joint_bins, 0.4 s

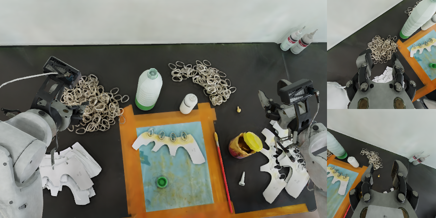R joints -99 -69 91 -129 -75 -11 39, 447 -206 220, 89 30 -34, 37 -92 16, 53. L joints 91 -71 -106 -121 54 -30 -70, 422 299 189, 66 -31 -68, -47 -88 -6, 52. Camera 149 193 885, 33 -16 -93, -4 -99 15

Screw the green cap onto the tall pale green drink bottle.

114 145 126 133 104 108 66 110 131 153 153 116 114 131 115 110
